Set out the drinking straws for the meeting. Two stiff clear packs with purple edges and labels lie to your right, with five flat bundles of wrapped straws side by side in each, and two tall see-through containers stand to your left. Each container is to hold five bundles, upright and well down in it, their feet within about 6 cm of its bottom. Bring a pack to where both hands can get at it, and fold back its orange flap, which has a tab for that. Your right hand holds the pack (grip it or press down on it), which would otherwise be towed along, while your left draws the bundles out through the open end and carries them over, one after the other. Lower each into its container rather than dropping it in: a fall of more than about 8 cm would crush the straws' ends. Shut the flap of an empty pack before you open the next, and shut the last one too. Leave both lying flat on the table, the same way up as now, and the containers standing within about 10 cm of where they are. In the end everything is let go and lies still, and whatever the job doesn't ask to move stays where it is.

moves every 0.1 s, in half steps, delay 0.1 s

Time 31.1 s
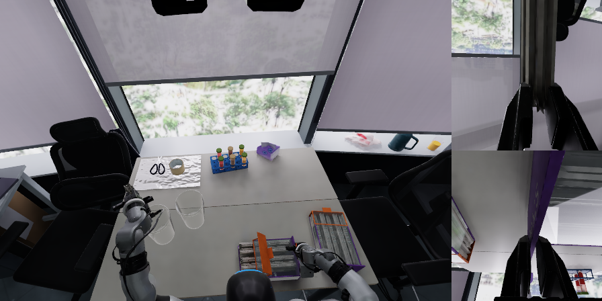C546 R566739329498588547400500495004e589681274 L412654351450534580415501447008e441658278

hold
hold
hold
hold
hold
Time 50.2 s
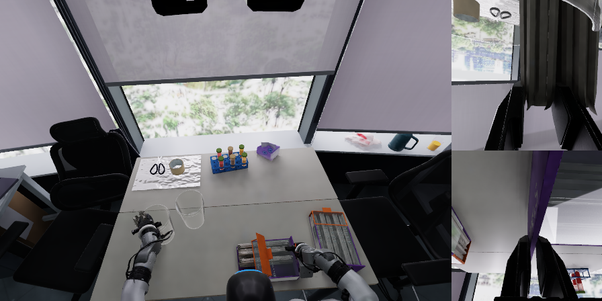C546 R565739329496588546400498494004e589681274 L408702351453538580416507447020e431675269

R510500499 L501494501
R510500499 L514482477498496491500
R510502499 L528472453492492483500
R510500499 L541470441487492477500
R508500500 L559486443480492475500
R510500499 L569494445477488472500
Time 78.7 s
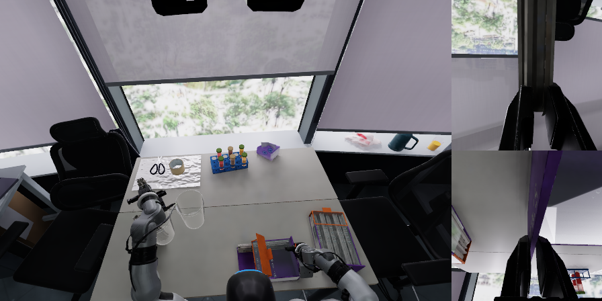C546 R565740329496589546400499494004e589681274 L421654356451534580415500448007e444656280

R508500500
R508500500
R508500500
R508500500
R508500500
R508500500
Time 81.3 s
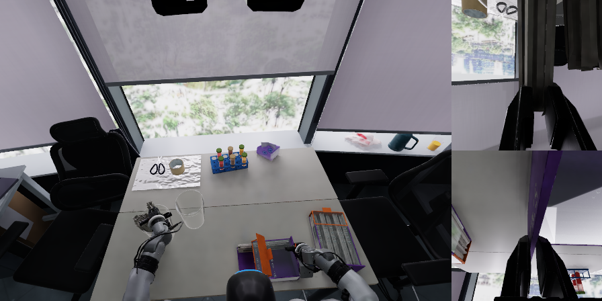C546 R565740329496589546400499494004e589681274 L417696357451538578416503446007e433671275

R508500500 L493524495507502496493
R508500500 L494516497506502497493
R508500500 L496510498
R508500500 L497502500504500499515
R508500500 L500496500503500500515
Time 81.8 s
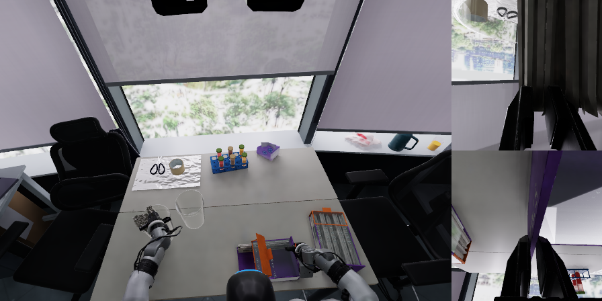C546 R565740329496589546400499494004e589681274 L415702356452538580416506447008e432673274

R508500500 L501494501503500500511
R508500500 L503494500
R508500500 L503494500
R508500500 L503496500
R508500500 L500494500
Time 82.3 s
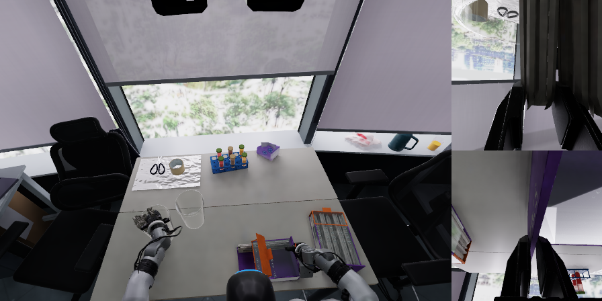C546 R565740329496589546400499494004e589681274 L415702356453537580416507447020e432673274

R508500500 L514482477498496491500
R508500500 L528472453492492483500
R508500500 L541470441487490477500
R508500500 L558488442480490472500
R508500500 L569496445478488466500
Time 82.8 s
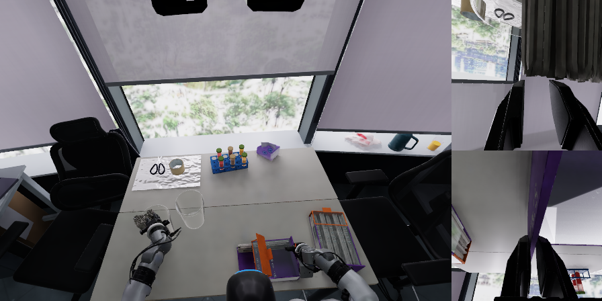C546 R565740329496589546400499494004e589681274 L418697348451544575420512441020e431674269

R508500500 L553502463484492474500
R508500500 L556518479484490474500
R508500500 L564534487483488472500
R508500500 L556528493487490477500
R508500500 L554534491487486474500
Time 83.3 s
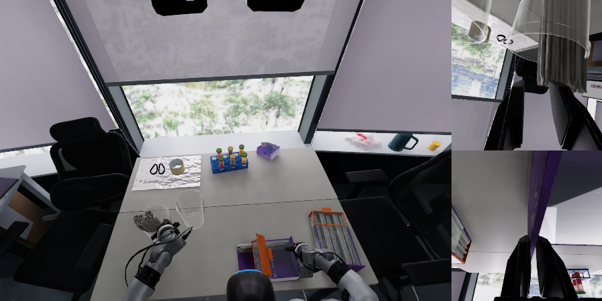C546 R565740329496589546400499494004e589681274 L431699342455561565429519433020e432672270

R508500500 L559538490484484471500
R508500500 L554534494486488475500
R508500500 L551534491486486472500
R508500500 L560538492483484469500
R508500500 L553532493486488475500
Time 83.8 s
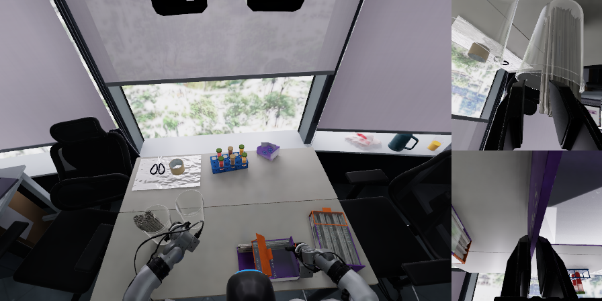C546 R565740329496589546400499494004e589681274 L442706341461575554439524424020e434669277

R508500500 L553532490486484472500e514502536
R508500500 L559536490484482471500e517504539
R508500500 L554526494488488475500
R508500500 L555522496490486474500
R508500500 L558530493486482470500
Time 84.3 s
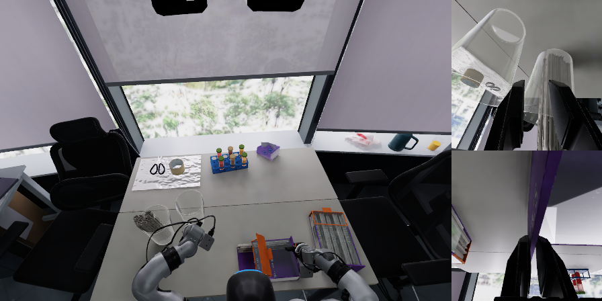C546 R565740329496589546400499494004e589681274 L455714339472586542451524416020e439669286

R508500500 L551528494486486475500
R508500500 L550526495487484474505
R508500500 L555532496487482471505
R508500500 L550528495488484475500
R508500500 L553526495487484474500
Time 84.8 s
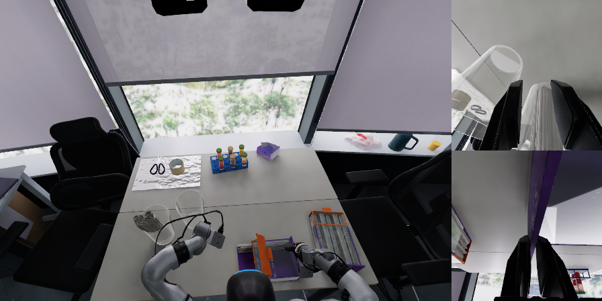C546 R565740329496589546400499494004e589681274 L468722337485595529464522409024e443670293

R508500500 L560526497487482471500
R508500500 L551524497488486475500
R508500500 L552522498488484475500
R508500500 L558526499487482471500
R508500500 L551522500488486475500
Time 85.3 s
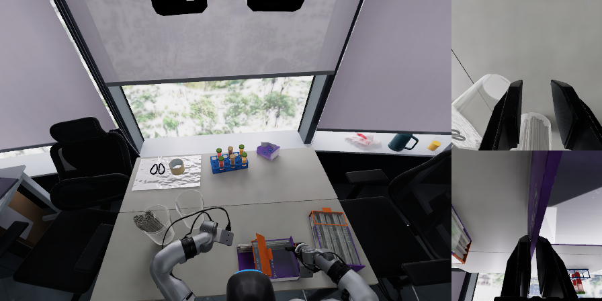C546 R565740329496589546400499494004e589681274 L479728336500598518477518404024e447674299

R508500500 L551520500488484475500
R508500500 L559524500489482473500
R508500500 L552522498488486475500
R508500500 L550516501490484477500
R508500500 L550516501490486477500
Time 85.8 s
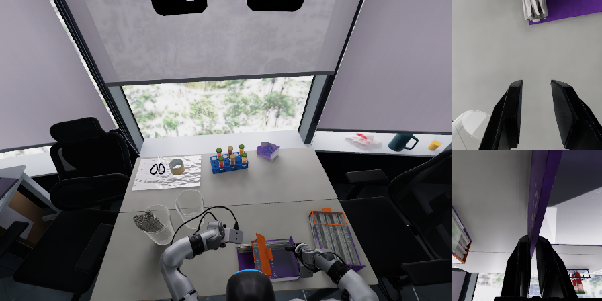C546 R565740329496589546400499494004e589681274 L491735334516598508491510401024e452681304

R508500500 L552520498488486475500
R508500500 L532508503495490483500
R508500500 L528504504496492487500
R508500500 L527504503496494487500
R508500500 L527508500495494488500
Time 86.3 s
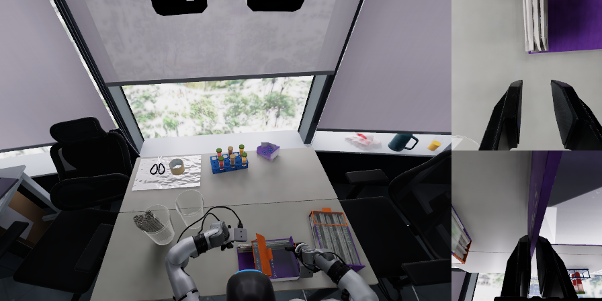C546 R565740329496589546400499494004e589681274 L499739334528596503499504400024e454686306

R508500500 L523504501496494490500
R508500500 L521502500498496491500
R508500500 L517502501498496491500
R508500500 L517502501498496491500
R508500500 L520502501498496491500
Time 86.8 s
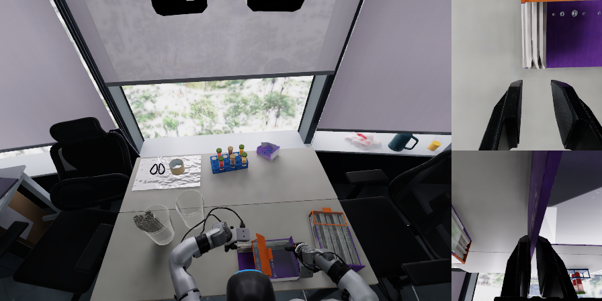C546 R565740329496589546400499494004e589681274 L504742333533594501503500400024e456690307

R508500500 L517500501498498491500
R508500500 L510496502500498494500
R508500500 L506494503
R508500500 L504494502
R508500500 L503494500
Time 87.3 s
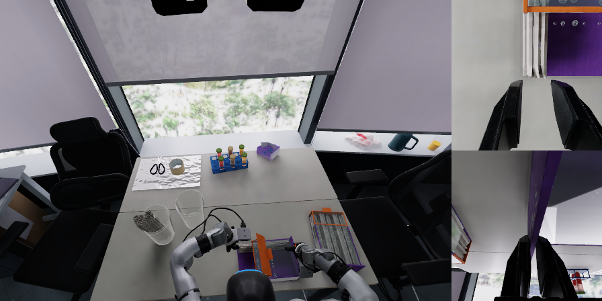C546 R565740329496589546400499494004e589681274 L506743334536593501505499400024e457691307

R508500500 L504494499
R508500500 L503496500
R508500500 L503496500
R508500500 L501496501
R508500500 L501496501
